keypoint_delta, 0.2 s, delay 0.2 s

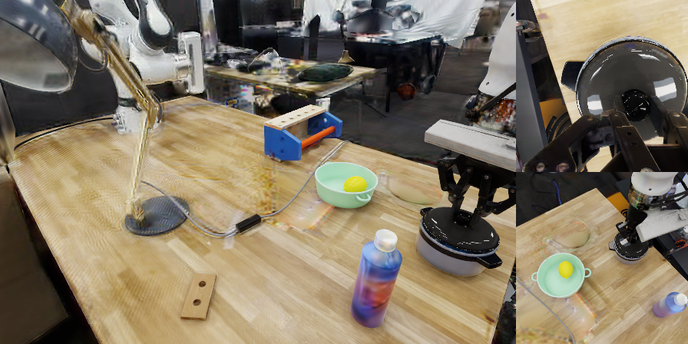R 365 329 410, 1 100 0, -53 0 85, 29. Camera 428, -1 49 87, 100 2 0

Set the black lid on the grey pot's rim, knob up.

R498505501486501524517501474
